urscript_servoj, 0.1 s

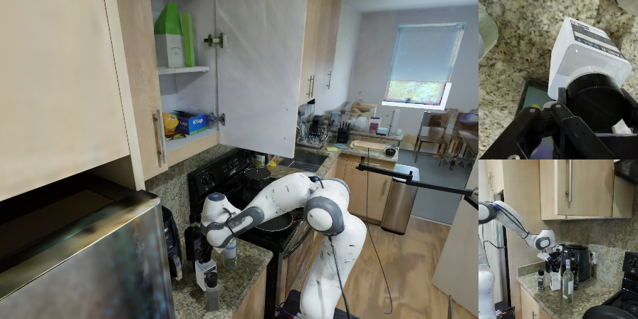R joints 3 -12 -3 -142 0 143 0, 507 -1 170, 20 1 -98, 2 100 1, 54. Camera -90 722 1021, 46 -80 -37, -87 -50 0
servoj([0.0507, -0.2051, -0.0559, -2.4807, -0.0085, 2.5009, 0.0024])
rq_move(100)

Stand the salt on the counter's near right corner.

servoj([0.0495, -0.2184, -0.0551, -2.4387, -0.0137, 2.4479, 0.0027])
rq_move(216)
